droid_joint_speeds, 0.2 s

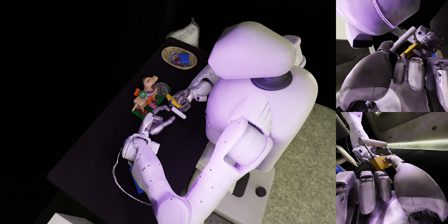R joints 61 -39 -11 96 -3 16 23, 312 61 222, -25 76 60, -43 -64 63, 11, tips -42 -85 195, -43 -104 196, -25 -77 96, -5 -81 91, 14 -87 80. L joints 30 -67 43 100 -58 38 35, 294 144 251, -60 -80 2, 76 -57 -32, 45, tips -46 69 199, -45 122 198, -22 72 103, -2 75 100, 16 82 87. Camera 62 534 1045, 27 -43 -86, -85 -53 0

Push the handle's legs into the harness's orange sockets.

[-0.01, 0.04, 0.00, -0.03, 0.00, 0.00, 0.01, 1.00, 0.000, 0.000, 0.000, 0.000, 0.000, 0.000, 0.000, 0.000, 0.000, 0.000, 0.000, 0.000, 0.000, 0.000, 0.000, -0.08, 0.00, -0.03, 0.08, -0.04, -0.11, 0.01, 0.49, 0.000, 0.000, 0.000, 0.000, 0.000, 0.000, 0.000, 0.000, 0.000, 0.000, 0.000, 0.000, 0.000, 0.000, 0.000]
